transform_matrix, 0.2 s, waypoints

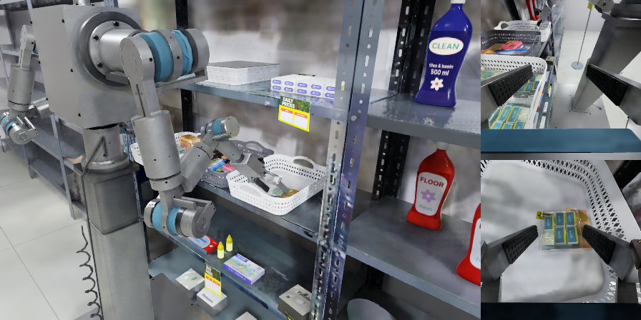R 468 -299 25, 69 -19 -70, 2 -96 28, 80. L 202 219 112, 11 -89 -45, -99 -12 0, 93. Camera -352 -954 551, 65 67 -37, 72 -69 1
right matrix: 0.724 0.016 0.689 0.468 0.201 -0.961 -0.189 -0.299 0.659 0.275 -0.699 0.025; gripper: 0.080
left matrix: 0.058 -0.993 0.107 0.202 -0.446 -0.121 -0.887 0.219 0.893 0.004 -0.449 0.112; gripper: 0.093

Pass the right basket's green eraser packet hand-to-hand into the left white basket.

right matrix: 0.724 0.017 0.690 0.469 0.200 -0.962 -0.187 -0.298 0.660 0.273 -0.699 0.026; gripper: 0.047
left matrix: 0.057 -0.993 0.104 0.200 -0.444 -0.118 -0.888 0.218 0.894 0.004 -0.448 0.111
